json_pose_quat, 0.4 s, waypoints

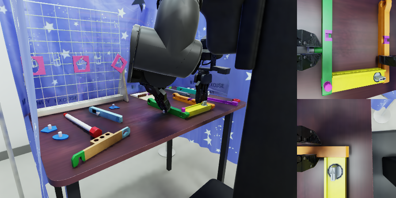R 170 -138 17, 0 0 -100, 1 100 0, 22. L 203 80 26, -1 -50 -87, -100 1 0, 15. Camera -332 594 281, 76 -59 -27, -61 -79 -1
{"right": {"position": [0.170, -0.138, 0.017], "rotation": [0.001, 0.007, 1.000, 0.000], "gripper": 0.022}, "left": {"position": [0.203, 0.080, 0.026], "rotation": [0.184, 0.680, -0.687, 0.181], "gripper": 0.015}}

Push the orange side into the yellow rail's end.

{"right": {"position": [0.170, -0.137, 0.017], "rotation": [0.004, 0.008, 1.000, 0.003], "gripper": 0.044}, "left": {"gripper": 0.000}}
